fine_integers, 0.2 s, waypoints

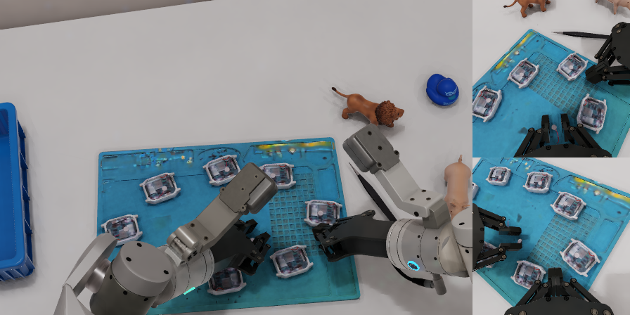R 466 -81 36, 45 52 -72, 52 -81 -26, 0. L 479 0 30, 43 -59 -68, -81 -58 -1, 17. Camera 126 76 911, 47 -7 -88, -14 -99 0
46644,-8100,3624,-25005,-5985,-8326,0,47894,31,2974,23008,-11853,10105,1688

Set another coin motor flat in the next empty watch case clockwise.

46286,-7620,3846,-24810,-6416,-8315,0,47664,437,2661,23055,-11773,10110,1736
